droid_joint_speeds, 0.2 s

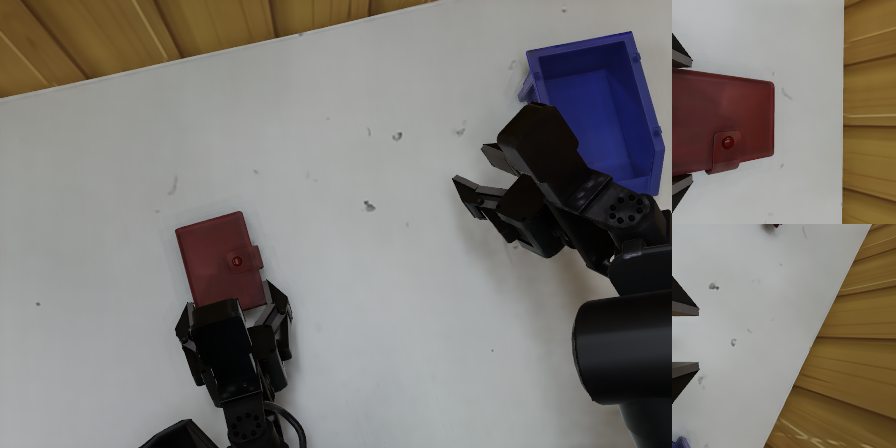R joints 16 -20 -2 -142 20 71 52, 366 -236 149, 57 35 -74, 55 -83 3, 35. L joints 10 22 -48 -116 37 22 62, 314 44 37, 76 4 -64, 5 -100 0, 78. Camera 203 -48 954, 18 -4 -98, -23 -97 0

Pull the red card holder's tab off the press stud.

[0.16, -0.15, 0.28, -0.05, 0.08, -0.06, -0.04, 0.68, -0.19, 0.02, -0.25, 0.04, -0.06, 0.21, -0.30, 0.38]
